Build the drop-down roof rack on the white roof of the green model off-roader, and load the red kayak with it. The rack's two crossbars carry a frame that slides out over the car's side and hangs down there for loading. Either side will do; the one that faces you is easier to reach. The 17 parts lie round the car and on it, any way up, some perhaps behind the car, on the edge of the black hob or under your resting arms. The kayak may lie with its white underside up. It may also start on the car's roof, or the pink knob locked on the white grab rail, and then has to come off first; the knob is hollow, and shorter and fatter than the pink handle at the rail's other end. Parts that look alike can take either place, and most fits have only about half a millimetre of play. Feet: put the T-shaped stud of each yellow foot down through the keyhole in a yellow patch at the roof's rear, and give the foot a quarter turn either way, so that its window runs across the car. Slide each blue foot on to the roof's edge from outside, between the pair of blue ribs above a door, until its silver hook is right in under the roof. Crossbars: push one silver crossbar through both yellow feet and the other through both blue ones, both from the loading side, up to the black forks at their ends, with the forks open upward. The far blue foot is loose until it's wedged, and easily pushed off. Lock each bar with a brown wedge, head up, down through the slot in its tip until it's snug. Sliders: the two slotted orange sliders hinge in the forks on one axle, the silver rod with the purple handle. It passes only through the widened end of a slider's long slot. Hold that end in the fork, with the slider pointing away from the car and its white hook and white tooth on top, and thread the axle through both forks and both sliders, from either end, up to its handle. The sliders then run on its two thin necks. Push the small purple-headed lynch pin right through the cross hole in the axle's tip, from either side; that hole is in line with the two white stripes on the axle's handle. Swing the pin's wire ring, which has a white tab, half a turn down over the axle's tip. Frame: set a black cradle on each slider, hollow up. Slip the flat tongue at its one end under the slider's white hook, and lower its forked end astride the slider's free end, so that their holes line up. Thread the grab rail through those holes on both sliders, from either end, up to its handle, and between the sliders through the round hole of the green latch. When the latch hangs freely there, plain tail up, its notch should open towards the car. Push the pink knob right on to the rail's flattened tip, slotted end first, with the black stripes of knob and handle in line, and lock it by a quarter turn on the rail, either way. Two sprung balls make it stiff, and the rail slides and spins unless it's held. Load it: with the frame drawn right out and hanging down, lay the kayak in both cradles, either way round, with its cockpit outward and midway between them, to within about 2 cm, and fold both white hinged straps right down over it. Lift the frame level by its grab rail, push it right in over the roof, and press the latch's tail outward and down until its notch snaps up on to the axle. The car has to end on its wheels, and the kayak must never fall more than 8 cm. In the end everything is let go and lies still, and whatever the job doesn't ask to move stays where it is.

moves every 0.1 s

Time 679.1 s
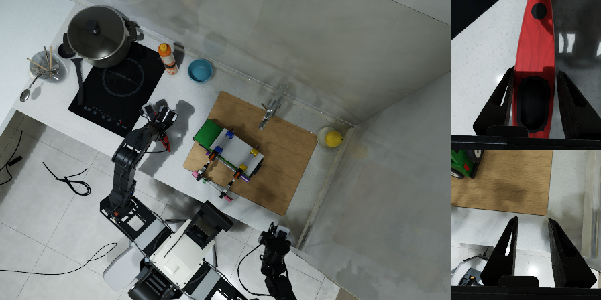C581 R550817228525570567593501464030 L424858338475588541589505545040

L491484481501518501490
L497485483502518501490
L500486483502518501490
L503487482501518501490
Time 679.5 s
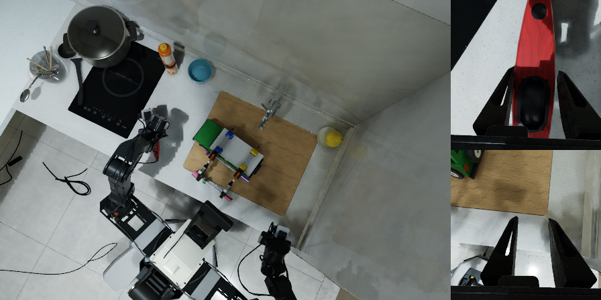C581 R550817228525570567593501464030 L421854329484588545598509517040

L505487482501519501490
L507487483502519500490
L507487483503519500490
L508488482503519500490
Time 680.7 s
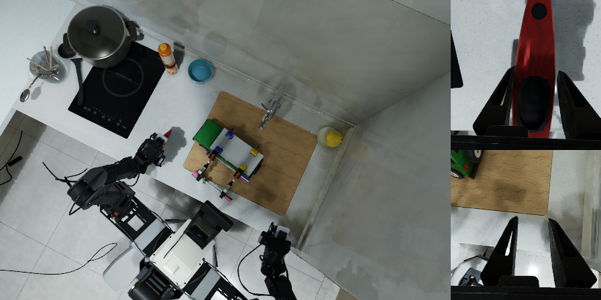C581 R550817228525570567593501464030 L431845307515585550577521440040

L515488481504520500490
L516489480504520500490
L517489480504520499490
L519489479504520499490
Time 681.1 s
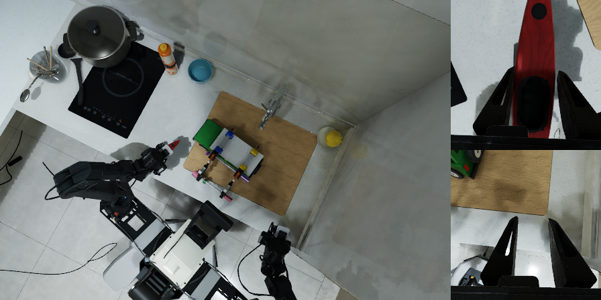C581 R550817228525570567593501464030 L436842299526583549558528423040

L519489480505520499490
L521490478504521499490
L521490479504521499490
L523490478504521499490
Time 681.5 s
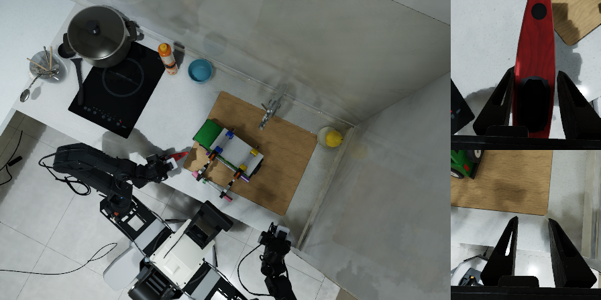C581 R550817228525570567593501464030 L442838293537580547538533414040

L522491478505520500490
L524491477506520500490
L525491478506520499490
L525491478506520499490
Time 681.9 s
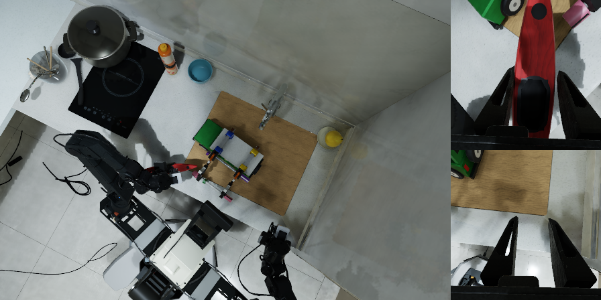C581 R550817228525570567593501464030 L451835284550576542510543410040

L525491478506518499490
L527491478507518499490
L528491478508518499490
L529491478507517498490
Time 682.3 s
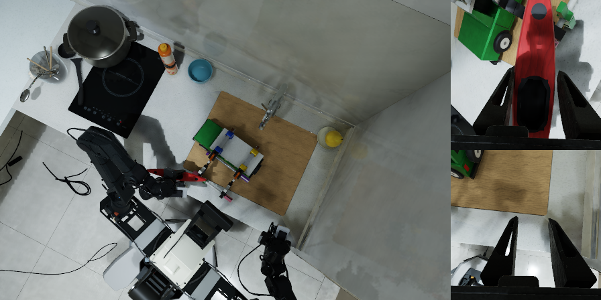C581 R550817228525570567593501464030 L461831275560571536487553416040

L531491477507517498490
L532491478507516498490
L533492478508516498490
L522494486505509498490
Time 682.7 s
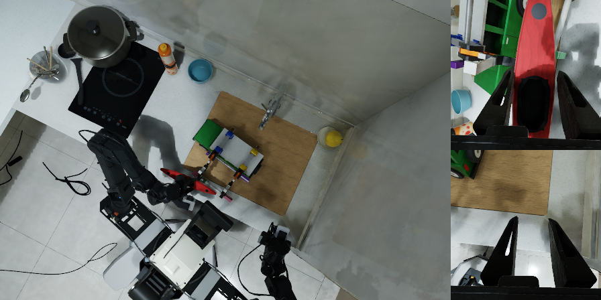C581 R550817228525570567593501464030 L473828268569567529470562428040

L523495487504508498490
L530493486507512498490
L528494488505509497490
L528499493504506498490
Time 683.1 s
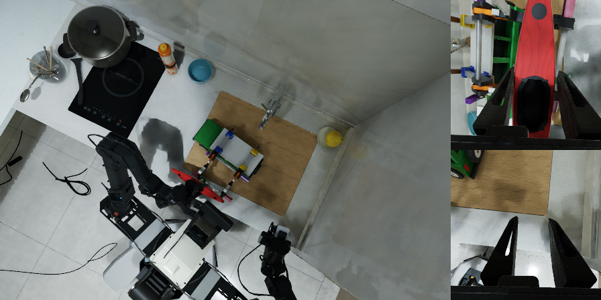C581 R550817228525570567593501464030 L483826263574562524462569438040

L529501496504506499490
L528500498503504499490
L523501498502503499490
L516500498
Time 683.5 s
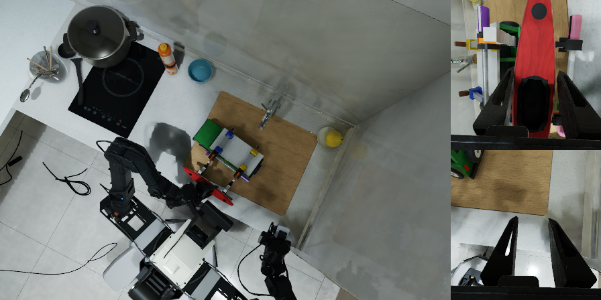C581 R550817228525570567593501464030 L492827262576561521459571443040

L510503502
L507504505
L506505507
L504504506500500499490
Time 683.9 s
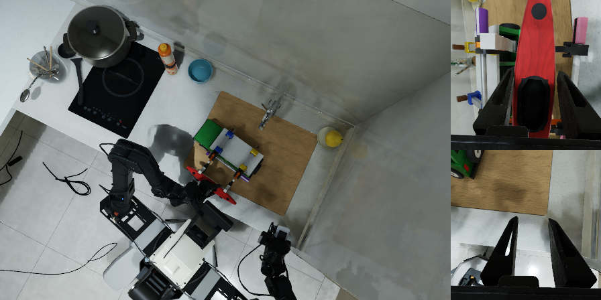C581 R550817228525570567593501464030 L495829263577561521459571443040

L504504505
L504504505
L504503505
L503502504
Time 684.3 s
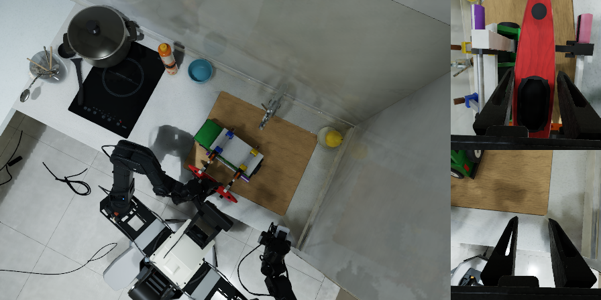C581 R550817228525570567593501464030 L496831265577561521459572444040

L502500502
L501498501
L501498500
L501497500
L501497500
L500498500
hold
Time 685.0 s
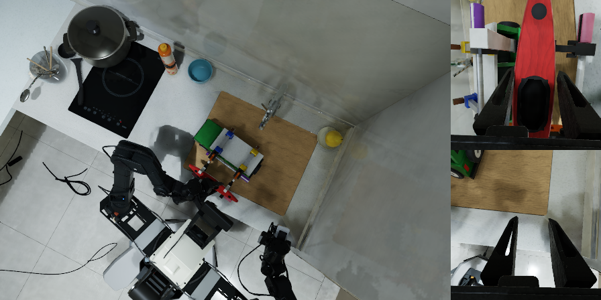C581 R550817228525570567593501464030 L496832266577561521459572444040

hold
hold
L502503504
L504505506501500500490
L502505506
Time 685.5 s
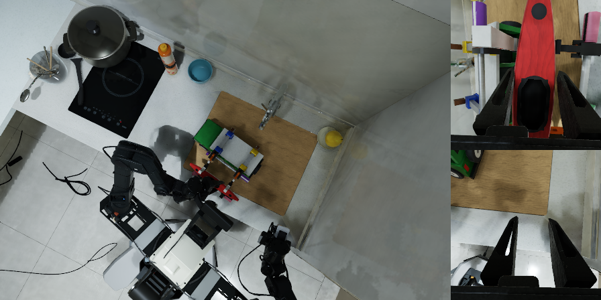C581 R550817228525570567593501464030 L497832267577560521459572444040

L502506503
L503506503
L503506504
L503506504
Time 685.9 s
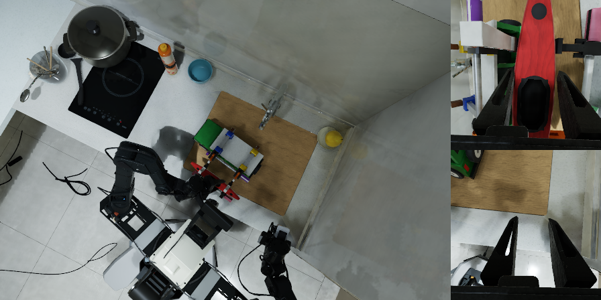C581 R550817228525570567593501464030 L498834268577560521459572444040

L503506505
L502504503
L501502501
hold
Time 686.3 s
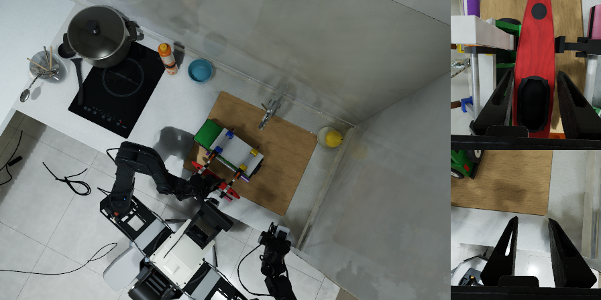C581 R550817228525570567593501464030 L499835269577560521459572444040

hold
L501501500500500499514
L500501500500500499514
L500501500500500500511
hold
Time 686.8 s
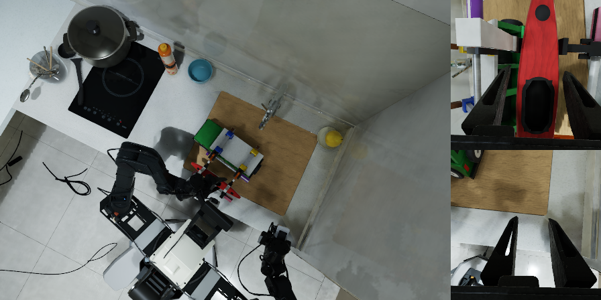C581 R550817228525570567593501464030 L499835269578559522460573444053

hold
hold
L491495498
L482488495
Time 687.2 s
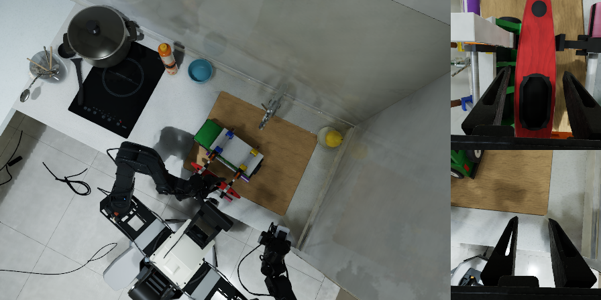C581 R550817228525570567593501464030 L497835269577560522459573445053

L476472494500503501500
L474459495499505501500
L484452504499509502500
L492454510499513504500
